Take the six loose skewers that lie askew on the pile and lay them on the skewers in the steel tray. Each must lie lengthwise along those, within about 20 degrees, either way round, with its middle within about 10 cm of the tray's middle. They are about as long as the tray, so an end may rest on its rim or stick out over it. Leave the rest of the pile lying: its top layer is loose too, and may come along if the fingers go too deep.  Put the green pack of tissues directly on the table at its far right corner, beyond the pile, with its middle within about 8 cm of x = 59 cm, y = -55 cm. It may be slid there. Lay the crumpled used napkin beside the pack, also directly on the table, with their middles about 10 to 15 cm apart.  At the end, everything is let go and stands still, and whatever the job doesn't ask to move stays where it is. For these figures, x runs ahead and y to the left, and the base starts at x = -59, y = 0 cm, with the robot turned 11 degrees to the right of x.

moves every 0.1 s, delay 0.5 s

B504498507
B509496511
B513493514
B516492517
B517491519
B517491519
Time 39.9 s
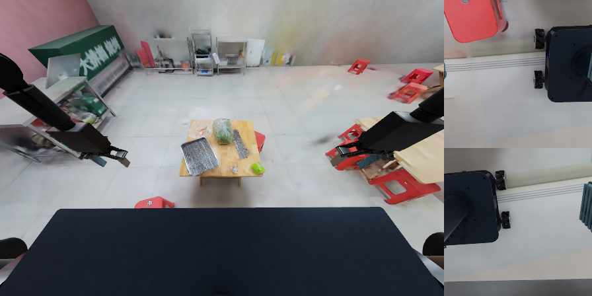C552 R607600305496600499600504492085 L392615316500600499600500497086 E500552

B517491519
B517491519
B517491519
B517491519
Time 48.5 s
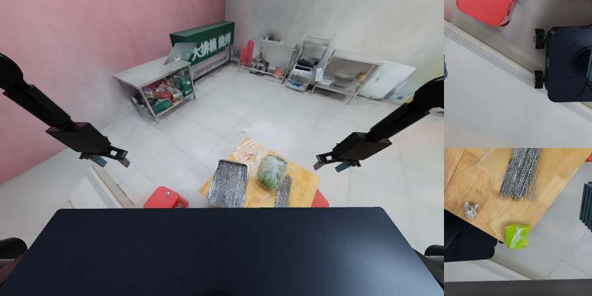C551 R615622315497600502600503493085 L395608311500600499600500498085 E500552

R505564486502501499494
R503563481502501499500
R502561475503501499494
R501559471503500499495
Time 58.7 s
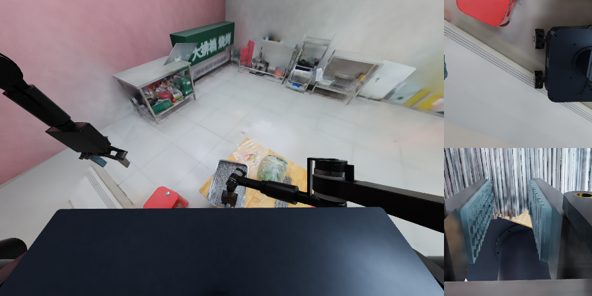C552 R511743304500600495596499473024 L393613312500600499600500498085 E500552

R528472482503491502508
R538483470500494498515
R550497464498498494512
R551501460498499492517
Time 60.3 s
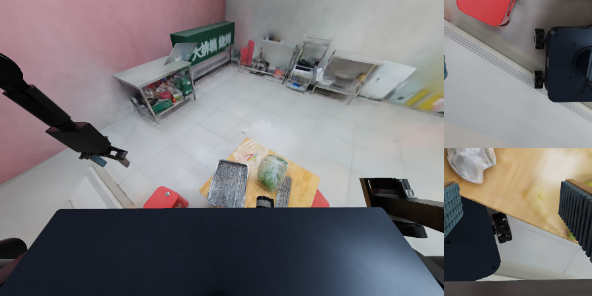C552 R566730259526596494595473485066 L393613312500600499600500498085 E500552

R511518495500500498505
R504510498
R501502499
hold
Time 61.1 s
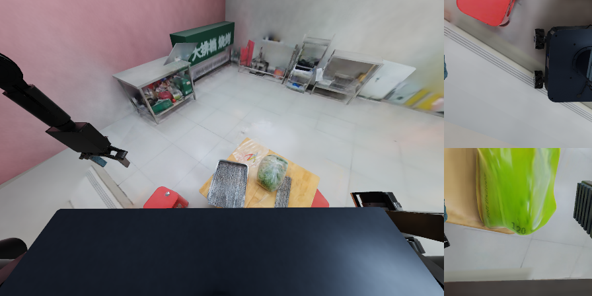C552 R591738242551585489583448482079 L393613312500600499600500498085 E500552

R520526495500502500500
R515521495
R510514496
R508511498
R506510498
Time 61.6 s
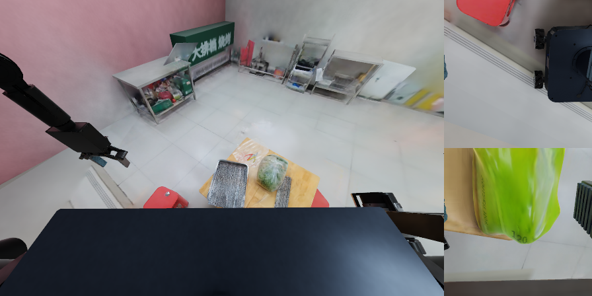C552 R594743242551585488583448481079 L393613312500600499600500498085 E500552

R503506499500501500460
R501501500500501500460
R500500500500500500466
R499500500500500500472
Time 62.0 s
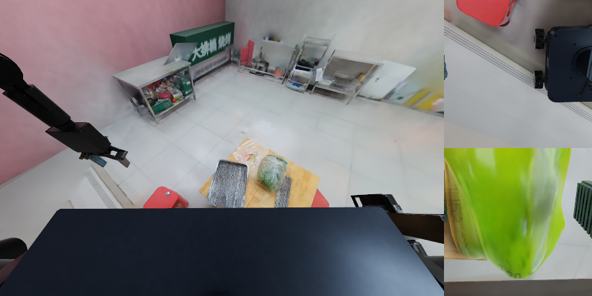C552 R601752240551585487583448479079 L393613312500600499600500498085 E500552

R499500500500500500472
R500500500500500500472
hold
hold
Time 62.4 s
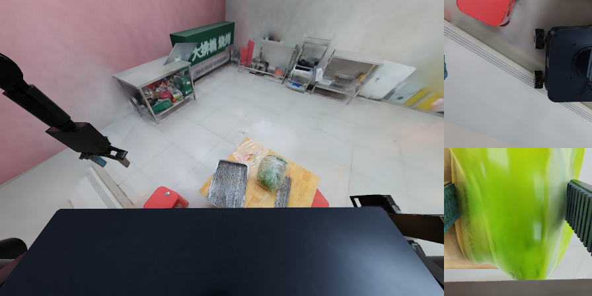C552 R602754239551585487582447479067 L393613312500600499600500498085 E500552

hold
hold
R500495500
R500491500
R501487500
R502483500500500499474
R500489500500500500483
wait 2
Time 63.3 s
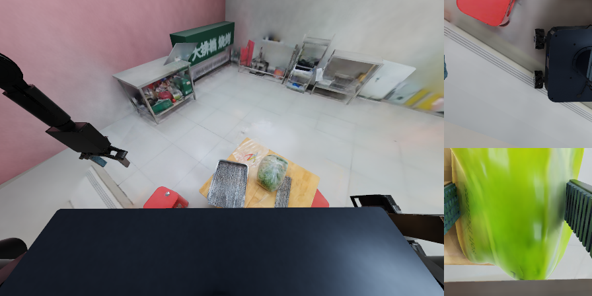C552 R601753239550585487583448479065 L393613312500600499600500498085 E500552

hold
hold
R501500500500500500540
R501500500500500500540
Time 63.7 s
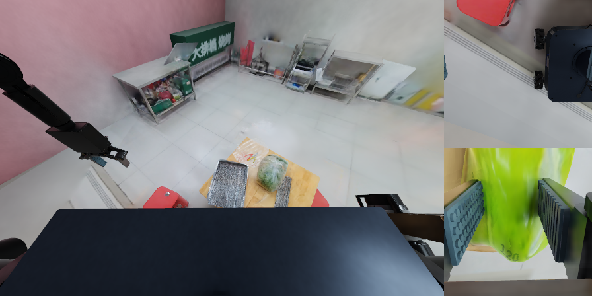C552 R601748239550585487583448480036 L393613312500600499600500498085 E500552

R500500500500500500538
R500500500500500500519
R500500500500500500509
hold
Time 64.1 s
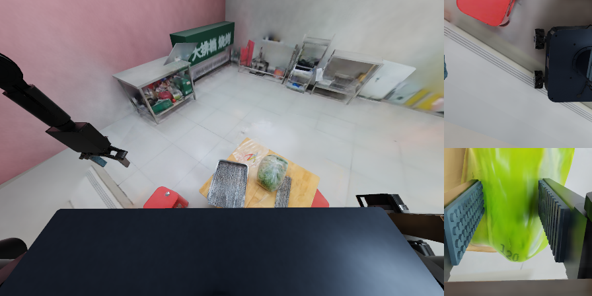C552 R601748239550585487583448479041 L393613312500600499600500498085 E500552

hold
hold
R494494501
R488488503
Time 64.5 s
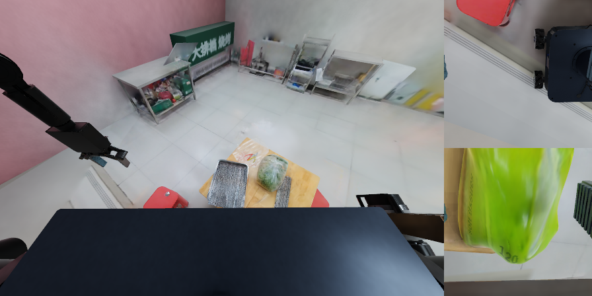C552 R601748239550585487583448479080 L393613312500600499600500498085 E500552

R484484505
R482481505
R485484504
R489489503
R494494502
R498499501
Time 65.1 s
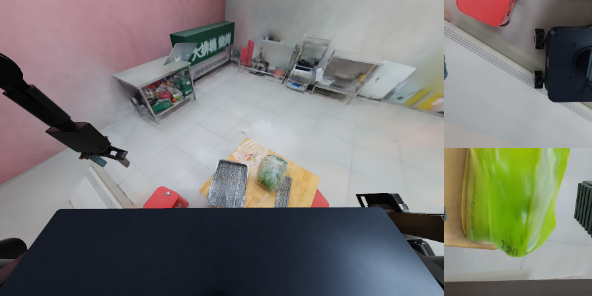C552 R599745240551585487582447479080 L393613312500600499600500498085 E500552

hold
hold
hold
hold
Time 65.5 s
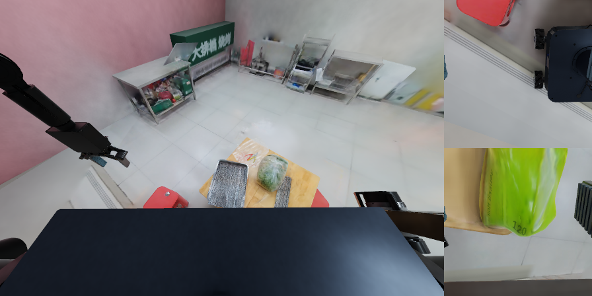C552 R593739241551585487582447479080 L393613312500600499600500498085 E500552

R502498489502500502496
R503496479505501505500
R505495465508501508487
R508493455510501510487
R510492444512501512477
R512491436513501514486
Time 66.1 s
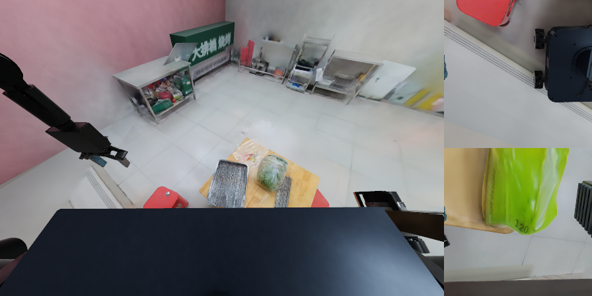C552 R592739241550586488583449479080 L393613312500600499600500498085 E500552

R512510451510500511483
R512530464507500508494
R506537489503500504495
R505538507
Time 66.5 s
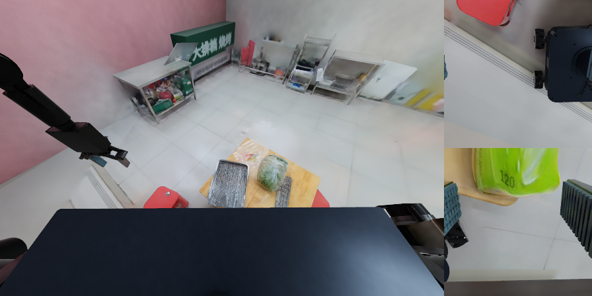C552 R594736226538593499588464470063 L393613312500600499600500498085 E500552

R505524519
R505508519
R503502511
R502500503
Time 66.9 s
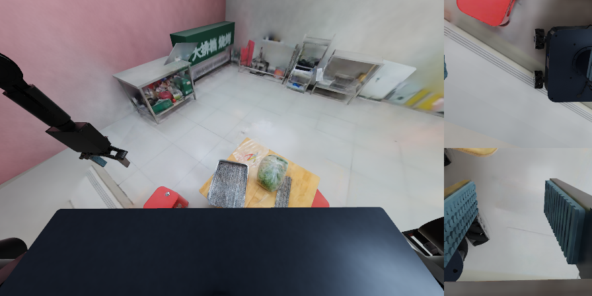C552 R599743208524596512591482464045 L393613312500600499600500498085 E500552

hold
hold
R502501505
R504501510
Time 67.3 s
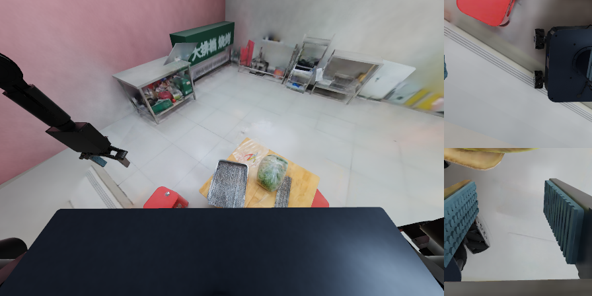C552 R601752214523597512592482464044 L393613312500600499600500498085 E500552

R505501514
R505500515501501500500
R504500518501505500500
R503500519500509500500
R505500525500511500500
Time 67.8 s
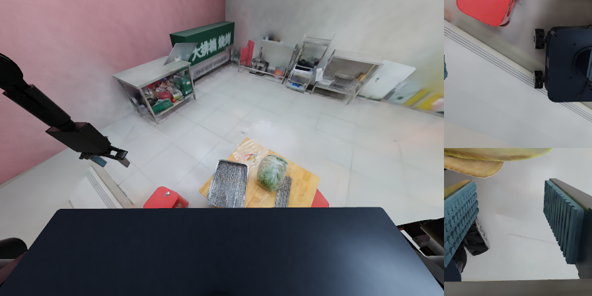C552 R601752216523597512592482464044 L393613312500600499600500498085 E500552

R507500529500512500500
R513500535500512500500
R517499538500511500500
R523499539501507500500
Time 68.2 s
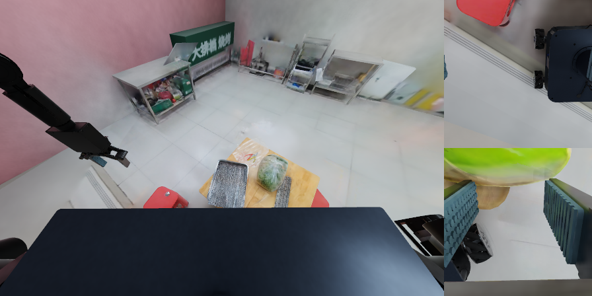C552 R603752222524597511590483460044 L393613312500600499600500498085 E500552

R525500539501504500500
R527500537500500500500
R529499537500497500500
R528499534501497499500
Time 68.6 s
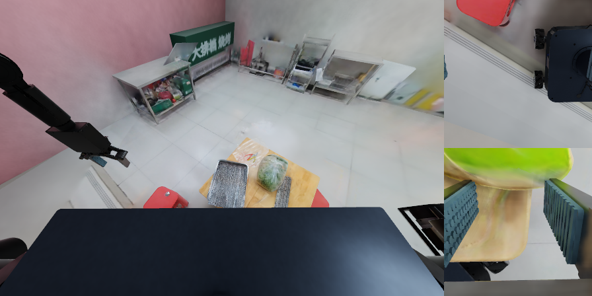C552 R607753235525597506581483444044 L393613312500600499600500498085 E500552

R525500532501498499500
R513500518
R504499505
hold
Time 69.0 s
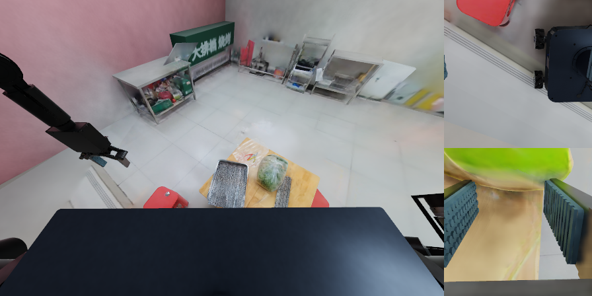C552 R617753251525597505580483442044 L393613312500600499600500498085 E500552

hold
hold
hold
R504500505500499500500
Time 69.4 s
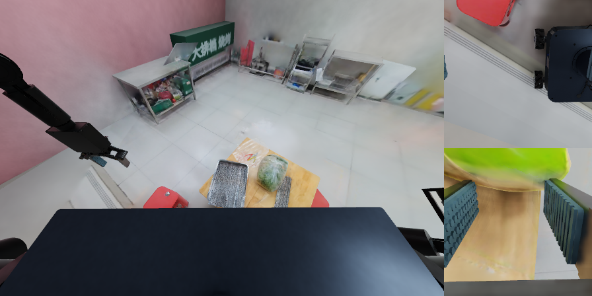C552 R626752261526596507581482444044 L393613312500600499600500498085 E500552

R507500511
R512499517500498500500
R515499521
R519500527500498500500
R521500532
R523499536500499500500
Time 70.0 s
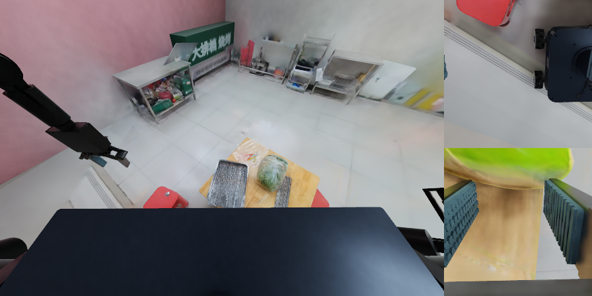C552 R626753262525597507582483445044 L393613312500600499600500498085 E500552

R523499539
R523499540501499500500
R523500540
R521500540
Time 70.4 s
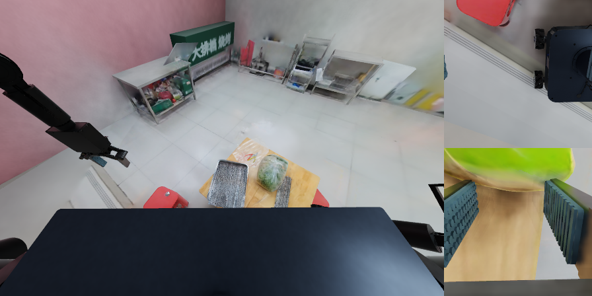C552 R633753272525597507584482448044 L393613312500600499600500498085 E500552

R523499540
R521499540500502500500
R522500540500503500500
R522500541501503500500
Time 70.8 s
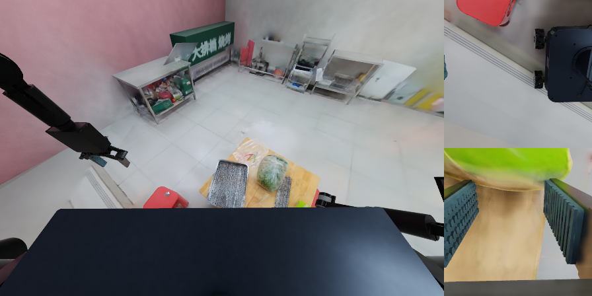C552 R644753288525596508585482450044 L393613312500600499600500498085 E500552

R520499541501503501500
R522500541504503499500
R520501541508503497500
R520501540508502496500
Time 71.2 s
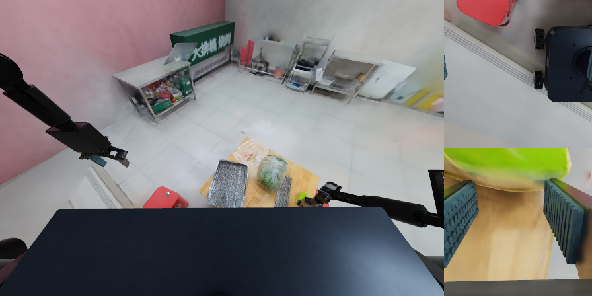C552 R654753305526596507584481450044 L393613312500600499600500498085 E500552

R521500540508502496500
R520500537508502496500
R519501533508502496500
R513502524508502495500
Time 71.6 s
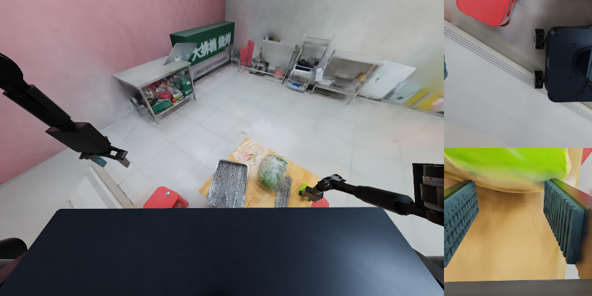C552 R663753322527596510582483446044 L393613312500600499600500498085 E500552

R508502517508501495500
R504501509504499498500
hold
hold
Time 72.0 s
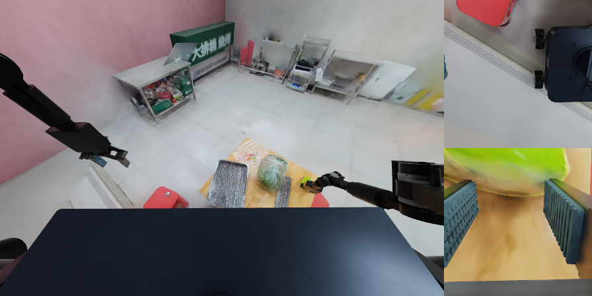C552 R673753338533592521579485441044 L393613312500600499600500498085 E500552

hold
hold
R498498498
R496497496
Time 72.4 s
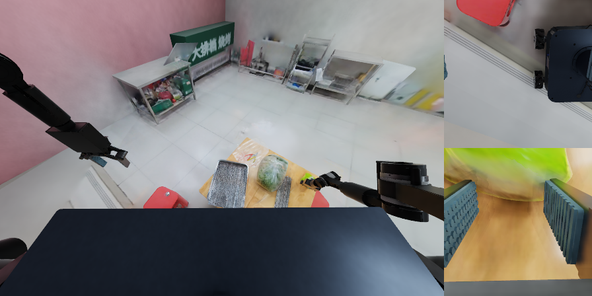C552 R676753345538588528578486439044 L393613312500600499600500498085 E500552

R494494491
R492490487
R490483483
R487478480
R476479472498497501500
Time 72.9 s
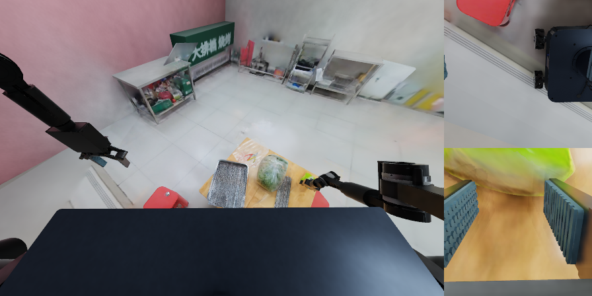C552 R675753345537588529578487438044 L393613312500600499600500498085 E500552

R473480464496495503500
R461482464495494504500
R452485464495495503500
R446490468495495502500
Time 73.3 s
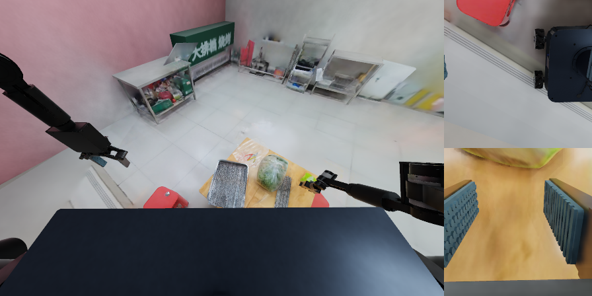C552 R669749338537588528578487438044 L393613312500600499600500498085 E500552

R443494472495494502500
R441496474496495502508
R439497473496495502508
R439500472496494502517
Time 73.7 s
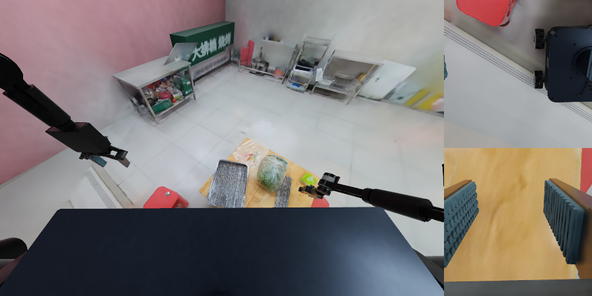C552 R655740324532591526582487444044 L393613312500600499600500498085 E500552

R438501471497495503514
R439504470497495503519
R441506469498495503513
R440507467498496505519
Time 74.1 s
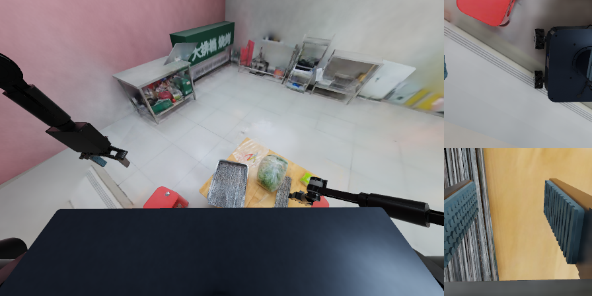C552 R631737312527594522586486452046 L393613312500600499600500498085 E500552

R441509466497497506514
R442509467498497506510
R441509467498497506505
R451508472498498505500
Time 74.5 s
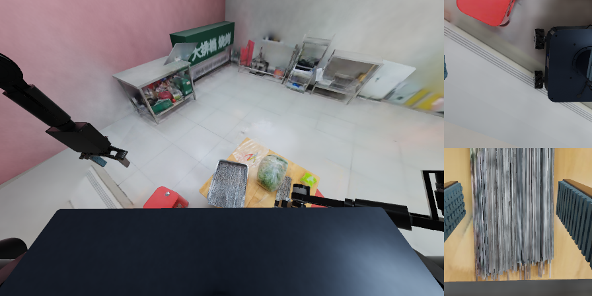C552 R605739300522595520590488459063 L393613312500600499600500498085 E500552

R458506477499499504500
R470504483499500503500
R480503488500500502500
R489502494
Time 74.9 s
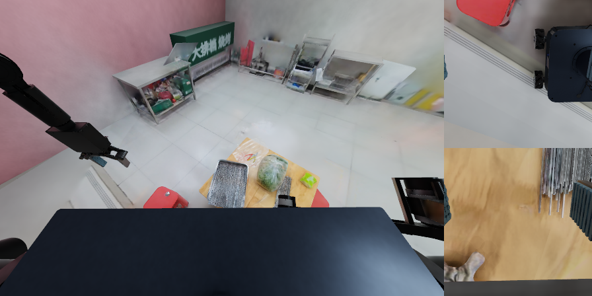C552 R579742286513598518593494464076 L393613312500600499600500498085 E500552

R500501498
hold
hold
hold
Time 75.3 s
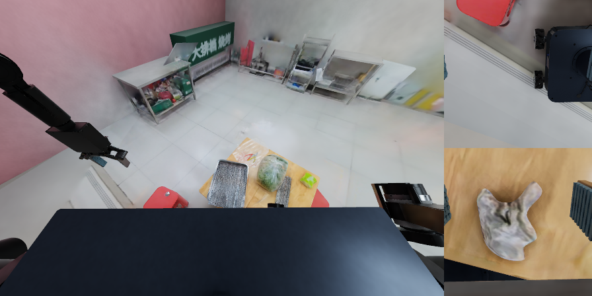C552 R563744277507598517594499465076 L393613312500600499600500498085 E500552

R498508494
R496516489500501500500
R496523489
R496528491499501501500
R499524495499501500496
R499518498
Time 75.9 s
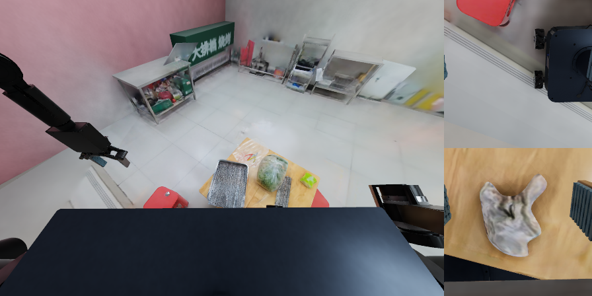C552 R562746276507598517594499465076 L393613312500600499600500498085 E500552

R498507499500500500480
R500498499500500500481
R500497499500500500475
R500499499500500500484
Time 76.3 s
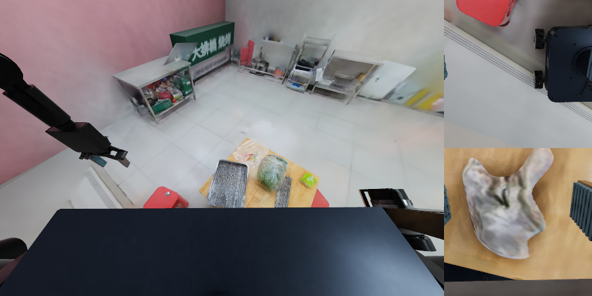C552 R561756272507598516593499463076 L393613312500600499600500498085 E500552

R500499500500500500484
R500499500500500500484
R500490500
R500480500
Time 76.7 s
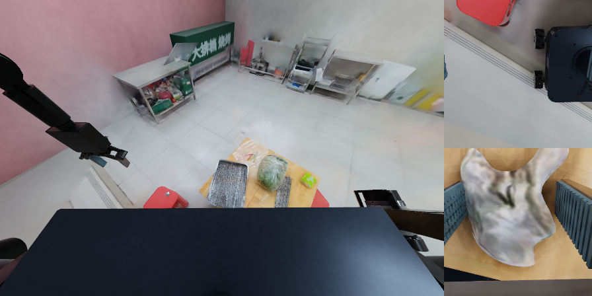C552 R560758271507598516593500463058 L393613312500600499600500498085 E500552

R501476500
R501474500
R501485500
R501497501
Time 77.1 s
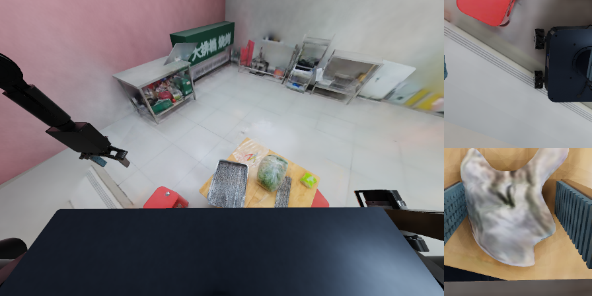C552 R560757271507598516593500463058 L393613312500600499600500498085 E500552

hold
hold
hold
hold
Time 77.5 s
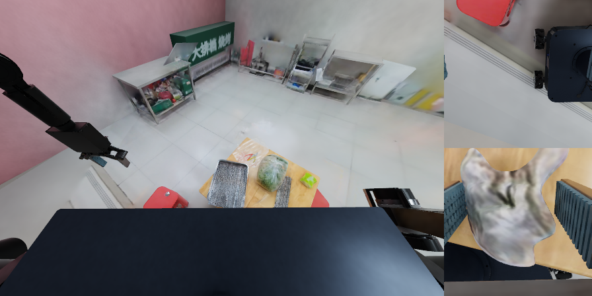C552 R559748271507598516593500463058 L393613312500600499600500498085 E500552

R509494505
R518489510
R532489518500500498490
R542490524499500496490
R549490529499500495490
R556490531499501494490
R558493532497503495490
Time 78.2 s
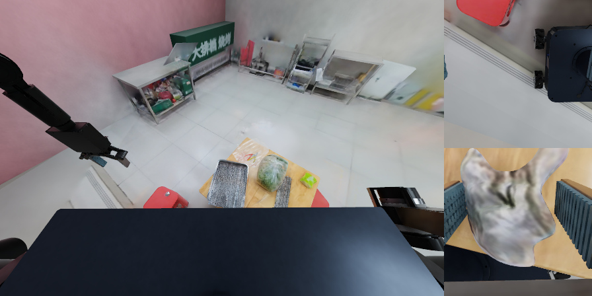C552 R562746272507598516593499463058 L393613312500600499600500498085 E500552

R557496532496503496490
R557499533497505497490
R557501532498507499490
R557501531499507501490
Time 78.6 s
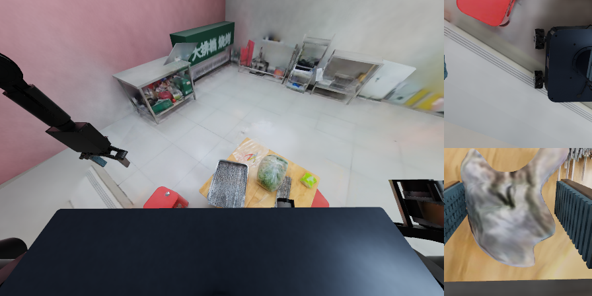C552 R581742282513598514593493464058 L393613312500600499600500498085 E500552

R557501531501508503490
R557502531504509503490
R557502531506509503490
R557501531507508502490
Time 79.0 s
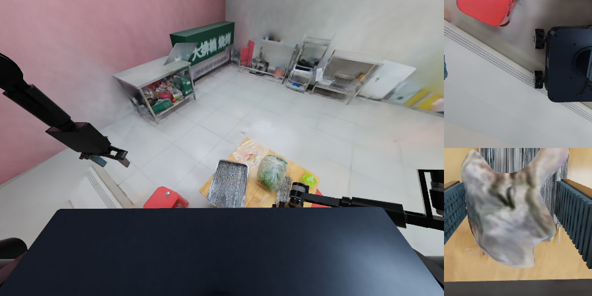C552 R604741296518598508591487460058 L393613312500600499600500498085 E500552

R557501532508508501490
R556502531508507500490
R556502530508507498490
R546511527504505498490
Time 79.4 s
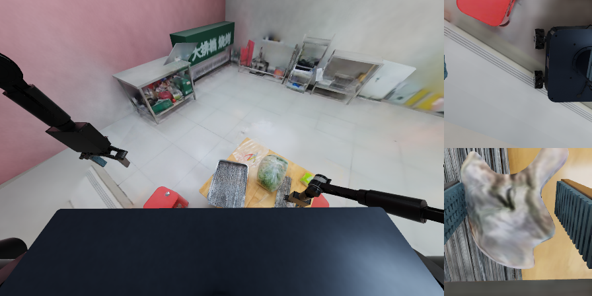C552 R628742309515598509586492450058 L393613312500600499600500498085 E500552

R537520525
R520526519
R509529514
R504524507
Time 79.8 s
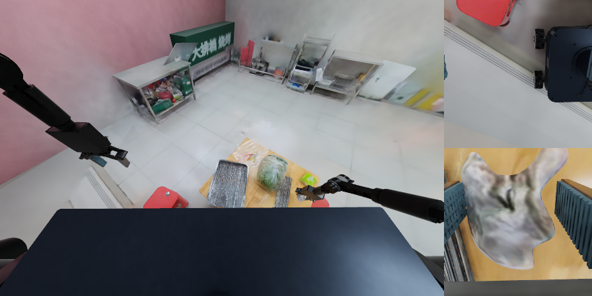C552 R654742323516597519580499440058 L393613312500600499600500498085 E500552

R498518503
R497509500500500501514
R498502500500500500512
R500499500500500500510
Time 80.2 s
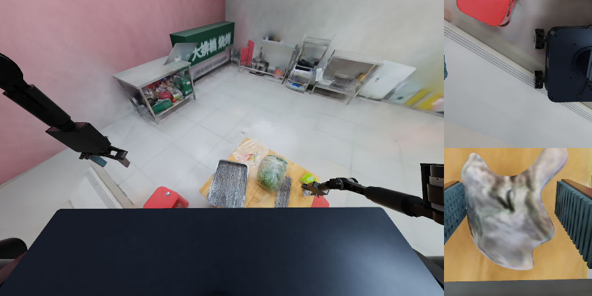C552 R669751333518596521579498438059 L393613312500600499600500498085 E500552

R500499500500500500505
hold
hold
hold
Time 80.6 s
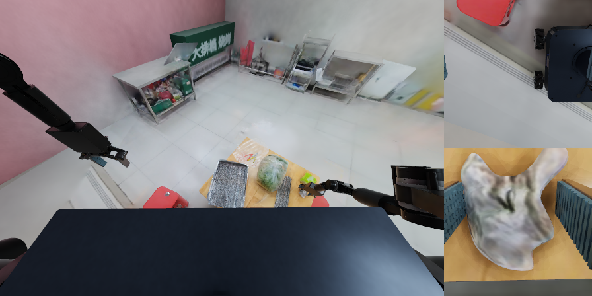C552 R668757334517596521578499438062 L393613312500600499600500498085 E500552

R500497500
R500493500
R499485499
R500479498
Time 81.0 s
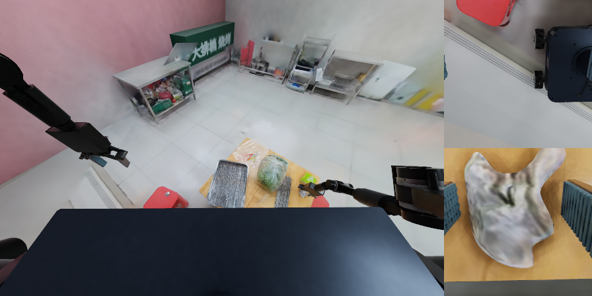C552 R668757334517596521578499438066 L393613312500600499600500498085 E500552

R501469491
R498460484
R507463465497499496500
R513471449494499494500
R514481449494499495500
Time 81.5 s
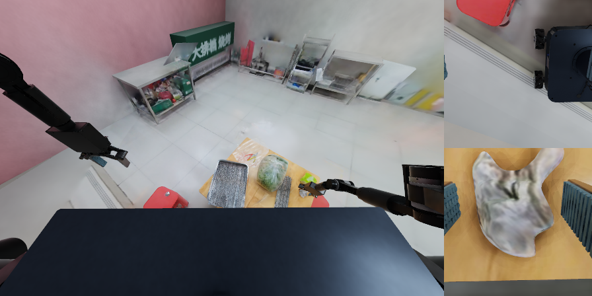C552 R667753333517596521578500437066 L393613312500600499600500498085 E500552

R515488454495499495500
R511493465496500496500
R507496476497500498500
R504498488
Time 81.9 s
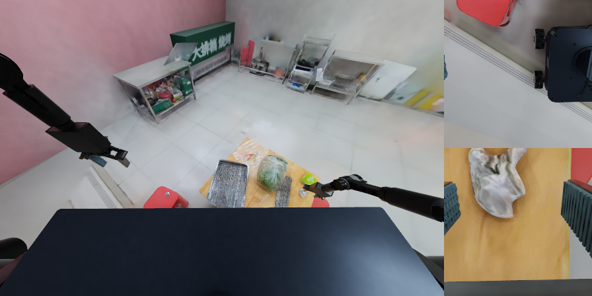C552 R667739323520596518578496437066 L393613312500600499600500498085 E500552

R502499497
hold
hold
hold
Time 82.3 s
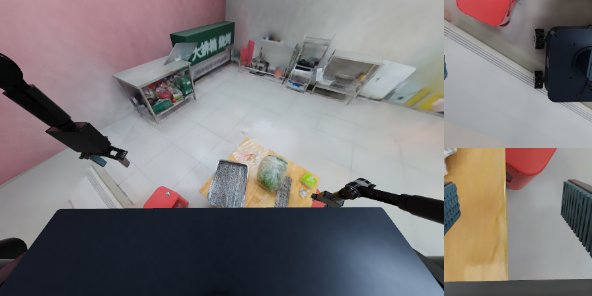C552 R671734306525596512578487438066 L393613312500600499600500498085 E500552

hold
hold
hold
hold
